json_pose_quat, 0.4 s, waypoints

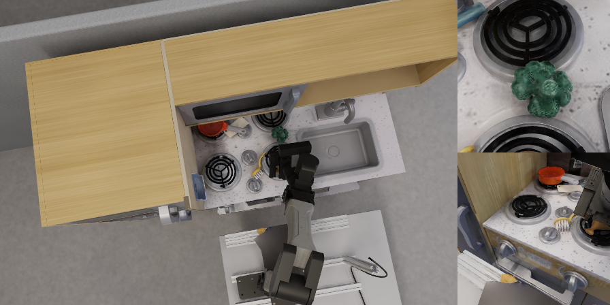R 369 -122 36, 72 2 -69, -3 -100 -6, 74. Camera 233 85 1274, 16 -3 -99, -18 -98 0
{"arm": {"position": [0.369, -0.122, 0.036], "rotation": [0.020, -0.919, 0.026, -0.393], "gripper": 0.074}}

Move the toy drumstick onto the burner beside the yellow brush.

{"arm": {"position": [0.352, -0.124, 0.071], "rotation": [0.019, -0.933, 0.024, -0.357]}}
